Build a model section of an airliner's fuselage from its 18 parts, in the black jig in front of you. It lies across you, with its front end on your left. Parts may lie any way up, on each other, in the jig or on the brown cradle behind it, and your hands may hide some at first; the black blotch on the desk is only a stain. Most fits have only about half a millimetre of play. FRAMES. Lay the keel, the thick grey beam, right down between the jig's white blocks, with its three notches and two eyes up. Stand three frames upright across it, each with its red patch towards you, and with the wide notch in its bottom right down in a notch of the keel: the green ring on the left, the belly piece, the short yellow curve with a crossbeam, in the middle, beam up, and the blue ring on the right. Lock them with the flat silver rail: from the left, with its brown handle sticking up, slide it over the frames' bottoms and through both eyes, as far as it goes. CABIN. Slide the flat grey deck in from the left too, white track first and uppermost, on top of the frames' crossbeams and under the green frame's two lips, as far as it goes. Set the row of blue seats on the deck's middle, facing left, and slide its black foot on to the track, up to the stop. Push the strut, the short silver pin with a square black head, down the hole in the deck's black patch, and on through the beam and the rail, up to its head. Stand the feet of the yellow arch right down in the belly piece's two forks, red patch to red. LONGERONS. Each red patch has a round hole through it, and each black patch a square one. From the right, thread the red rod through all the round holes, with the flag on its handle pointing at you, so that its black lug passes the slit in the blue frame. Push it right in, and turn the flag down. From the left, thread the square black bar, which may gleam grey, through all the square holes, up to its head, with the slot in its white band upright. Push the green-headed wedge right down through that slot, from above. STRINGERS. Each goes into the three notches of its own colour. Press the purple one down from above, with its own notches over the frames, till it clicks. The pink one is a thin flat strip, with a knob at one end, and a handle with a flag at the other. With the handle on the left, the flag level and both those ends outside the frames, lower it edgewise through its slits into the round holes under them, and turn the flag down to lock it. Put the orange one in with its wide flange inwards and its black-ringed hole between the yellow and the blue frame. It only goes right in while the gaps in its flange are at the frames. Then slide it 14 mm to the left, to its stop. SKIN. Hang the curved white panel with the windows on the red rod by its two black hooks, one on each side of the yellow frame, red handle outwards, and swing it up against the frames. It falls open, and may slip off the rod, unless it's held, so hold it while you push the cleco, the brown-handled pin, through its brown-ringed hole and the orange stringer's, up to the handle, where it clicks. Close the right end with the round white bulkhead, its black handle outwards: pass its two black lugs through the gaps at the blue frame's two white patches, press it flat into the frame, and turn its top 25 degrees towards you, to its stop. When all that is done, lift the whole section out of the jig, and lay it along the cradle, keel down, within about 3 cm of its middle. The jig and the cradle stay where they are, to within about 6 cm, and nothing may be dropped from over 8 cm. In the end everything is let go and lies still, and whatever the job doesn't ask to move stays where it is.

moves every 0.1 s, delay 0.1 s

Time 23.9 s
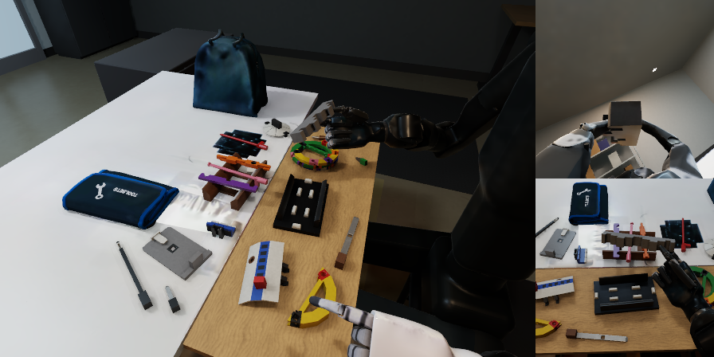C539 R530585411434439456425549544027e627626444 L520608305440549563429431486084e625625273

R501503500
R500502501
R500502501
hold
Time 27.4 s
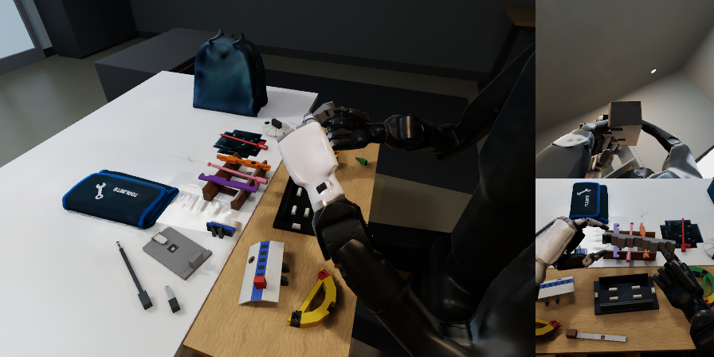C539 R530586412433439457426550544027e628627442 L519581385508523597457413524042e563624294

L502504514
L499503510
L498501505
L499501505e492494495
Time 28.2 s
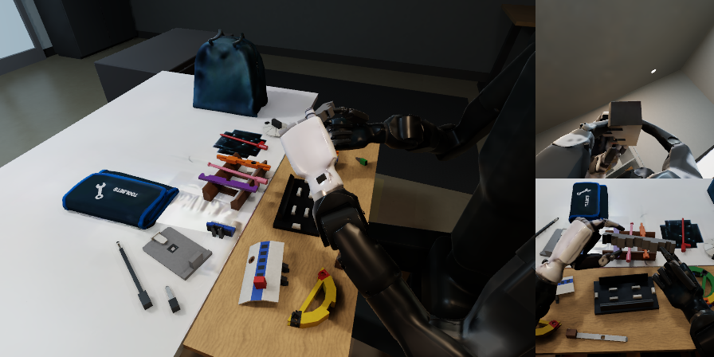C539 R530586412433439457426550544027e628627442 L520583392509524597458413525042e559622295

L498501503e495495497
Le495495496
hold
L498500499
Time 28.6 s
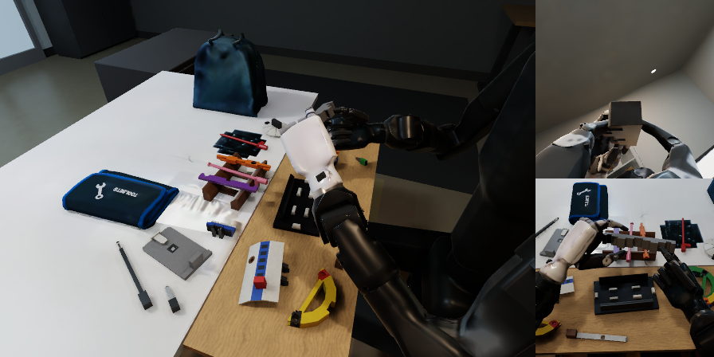C539 R530586412433439457426550544027e628627442 L520584393509523597458413525042e558621295

L498500498
hold
hold
hold
hold
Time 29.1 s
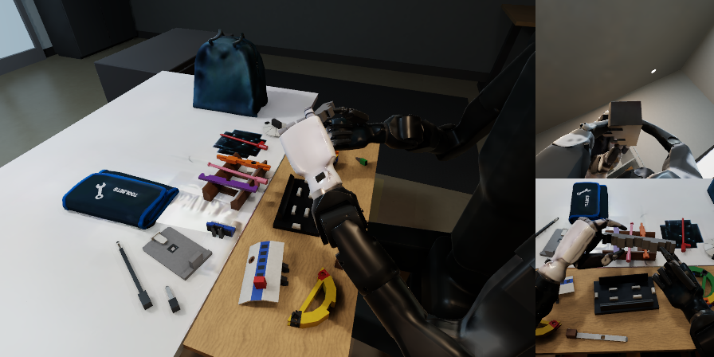C539 R530586412433439457426550544027e628627442 L519583393509524597458413525042e558621295

L500500500500500500460
L500500500500500500460
L500500500500500500485
L500500500500500500485
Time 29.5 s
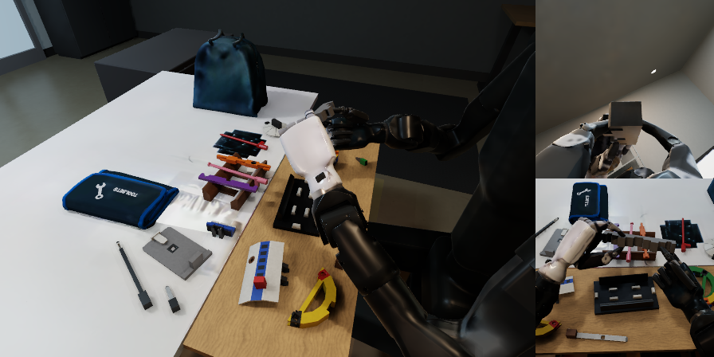C539 R530586412433439457426550544028e628627442 L520584393509524597457413525020e558621294

L500500500500500500485
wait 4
R500500500500500500527
R500500500500500500527
R500500500500501500519
R500500500500500500505
hold
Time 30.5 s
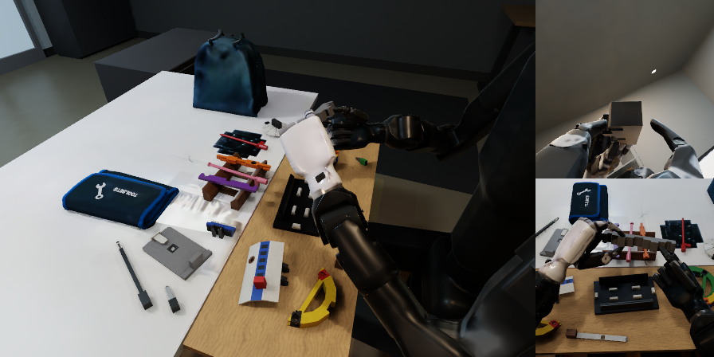C539 R530586412434439458425550544044e629627442 L520584393509524597457413525020e558621294

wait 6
R509509505
R518518511
R523522518505501499500
R523522522511502499500 Le494494494
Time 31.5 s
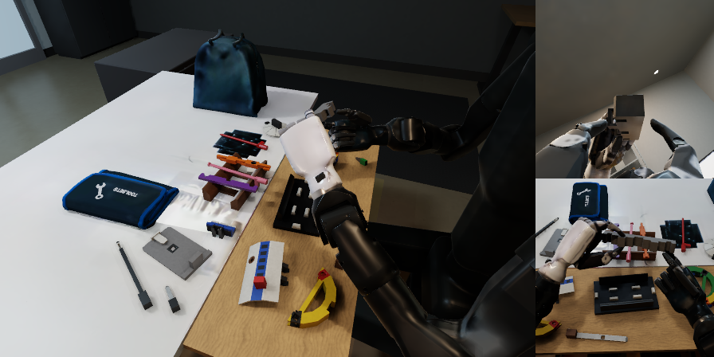C539 R534590414434439456425550543045e634627444 L520584393509524597457413525020e558620294

R519514521517503499500e530494517 Le493493493
R515508520520504499500e523492518
R513503518520503500500
R512503518520502501500
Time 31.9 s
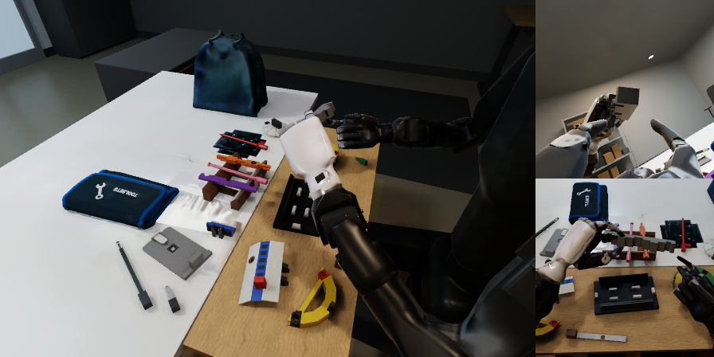C539 R540594421432451445427537557045e643624451 L519584393509524597457413525020e556619293

R512503518521502501500
R512503518521503500500 Le492492493
R512502517521503500500 Le492491492
R512502517521503500500
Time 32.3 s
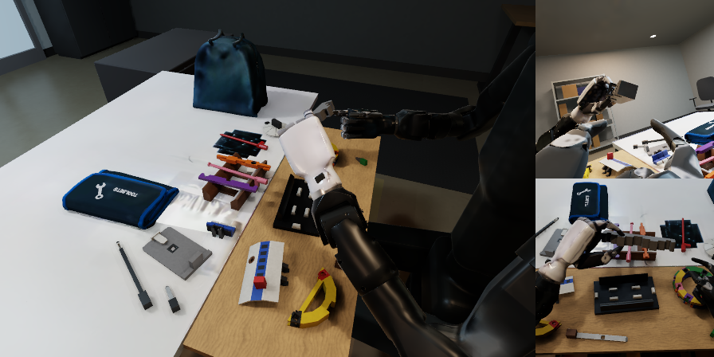C539 R545594427431466436429518568045e649618460 L519584393509524597457413525020e556618292

R511503517521502500500 L500504499499499497490
R511503517521502500500 L499510499497498492490
R512503517521503500500 L499516498495497488490
R512503517521503500500 L500521497494496486490
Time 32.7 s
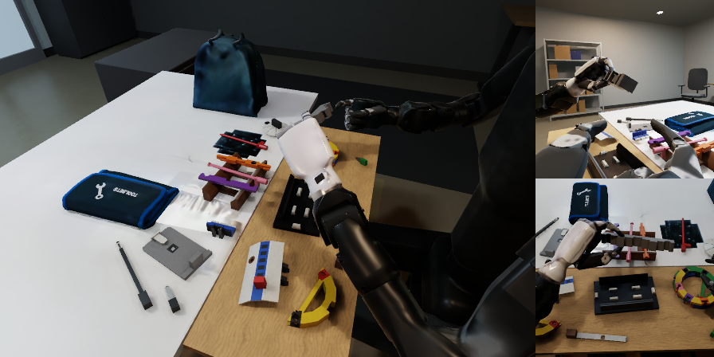C539 R548595432429482432431500572045e653613467 L518586393508526596451417526020e556618291

R512503518521503499500 L501524496493496484490
R512503518521503499500 L501525496493496483490
R512502517521502500500 L501525497492496483490
R512503517521502500500 L500524497492496483490
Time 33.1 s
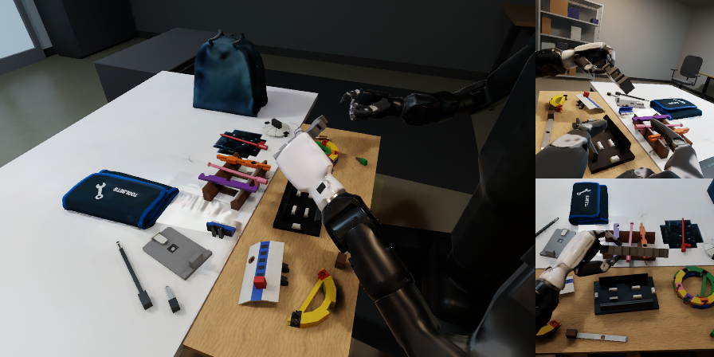C539 R553596439426503433434476571045e659604473 L517596391509534594430435530020e559620289

R511503518521503500500 L501523497493496484490
R511503518520503499500 L500523497493496484490
R512503518520503499500 L500524497493496483490
R512503518521503500500e515482507 L500523497493495483490e553543564
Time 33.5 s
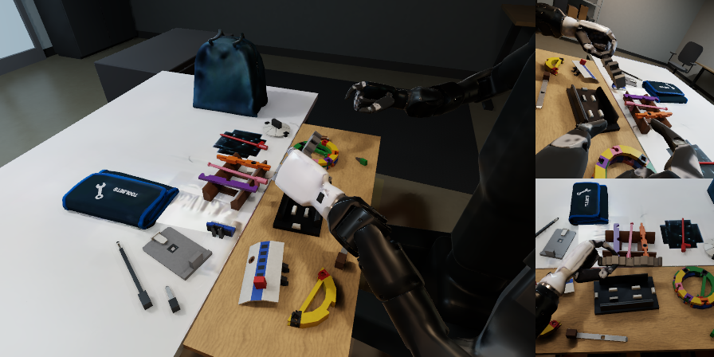C539 R556597444424519437436459565045e663598477 L516604389512541591417454532020e563622291

R512503517521503500500e515483506 L501522498493495483490e564547589
R512504517520503499500 L503521501499493477490
R512504517519503499500 L504519504500494478490
R511503517519503500500 L501517505498495482490e521502564
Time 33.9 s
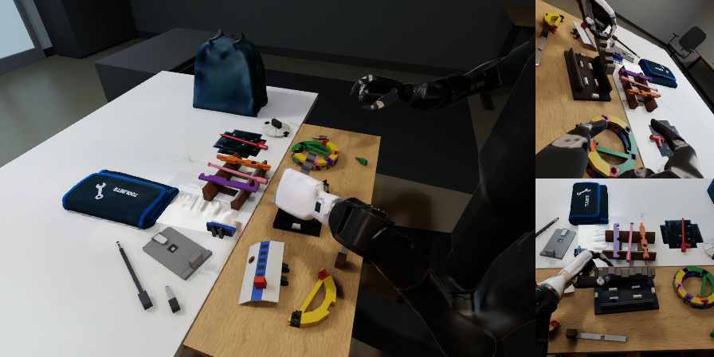C539 R561598450422536449439440551045e668590480 L516617387518550585406482530020e579633316

R509503514515503500500 L499514505499495486490e513498547
R506503511510502499500 L502509509500498490490
R505502509508502499500 L502509506499499493490
R503501507506501500500 L499506503499499497490
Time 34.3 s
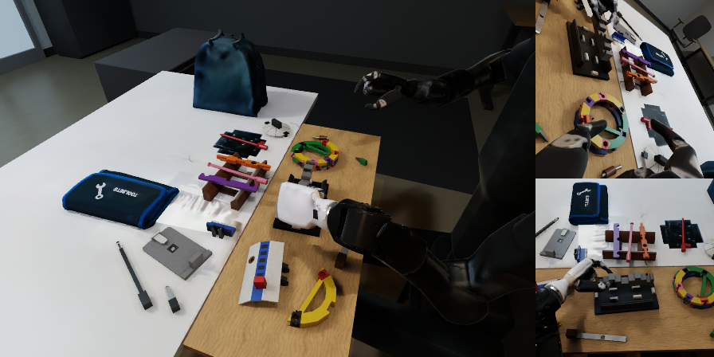C539 R563598454421543456440433543045e671586482 L516622386521550584403497526020e584633329

R501501504 L499505503e505498513
R500501502 L500505504e506499513
L501505505
L501506504
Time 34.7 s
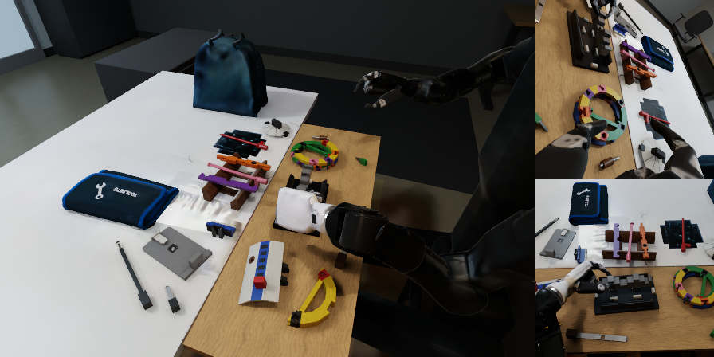C539 R564599455421545459440431541045e671585482 L516625387522550584403499525020e585633332

L500507503
L500507502
L500503503
L500501503
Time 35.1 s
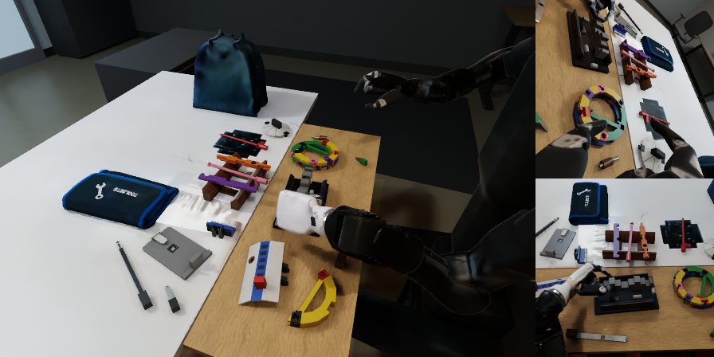C539 R564599455420544459440431541045e671585482 L516628386522550584403500525020e587633333

L499499503
L499498503
L499498503
L500498503
L500499502
